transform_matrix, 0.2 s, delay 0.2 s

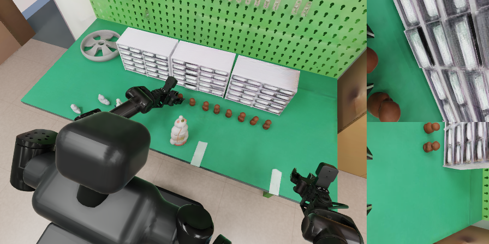R 395 -562 194, 76 2 -64, 3 -100 0, 53. L 665 93 39, 70 -36 -61, -45 -89 0, 53. Camera -16 -218 1040, 46 20 -87, 39 -92 0
right matrix: 0.644 0.029 0.764 0.395 0.018 -1.000 0.023 -0.562 0.765 -0.001 -0.644 0.194; gripper: 0.053
left matrix: 0.546 -0.454 0.704 0.665 -0.282 -0.891 -0.355 0.093 0.789 -0.005 -0.614 0.039; gripper: 0.053

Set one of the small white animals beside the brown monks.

right matrix: 0.643 0.028 0.765 0.395 0.017 -1.000 0.022 -0.562 0.766 -0.001 -0.643 0.194; gripper: 0.054
left matrix: 0.545 -0.453 0.705 0.656 -0.282 -0.891 -0.354 0.098 0.789 -0.006 -0.614 0.052; gripper: 0.054
